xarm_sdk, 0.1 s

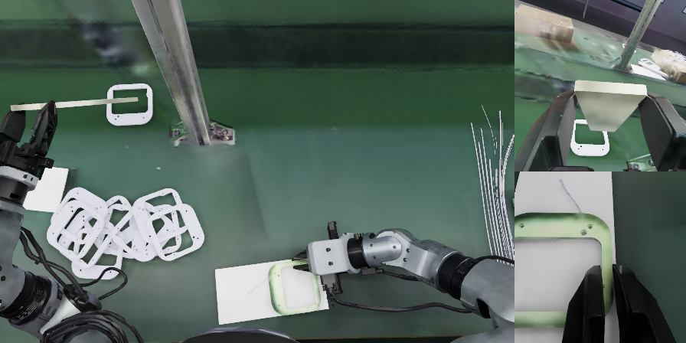R 173 -82 14, -14 76 -64, 99 15 -3, 7. L 357 302 217, 99 -10 -11, -6 -95 31, 44. Camera 151 13 700, 26 -3 -97, 3 -100 3
right.set_servo_cartesian([172.7, -82.1, 14.0, -177.5, -50.5, 96.9])
right.set_gripper_position(74)
left.set_servo_cartesian([356.7, 302.1, 217.1, 109.6, -70.6, 65.8])
left.set_gripper_position(460)

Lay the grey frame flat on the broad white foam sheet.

right.set_servo_cartesian([173.1, -83.1, 14.7, -177.6, -50.3, 96.9])
right.set_gripper_position(271)
left.set_servo_cartesian([356.7, 301.8, 217.4, 109.7, -70.6, 65.7])
left.set_gripper_position(0)
